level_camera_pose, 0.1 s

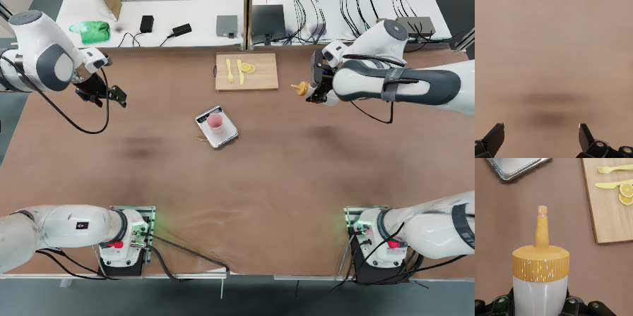R 275 704 519, -29 94 18, 10 -15 98, 45. L -490 675 454, -1 100 0, 100 1 0, 84. Camera 929, -2 94 33, 100 2 0
R569676380471594518510485598045 L377669363499600500600501500084

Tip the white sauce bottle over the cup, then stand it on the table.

R559675381479596520513482598005 L377669363499600500600501500085
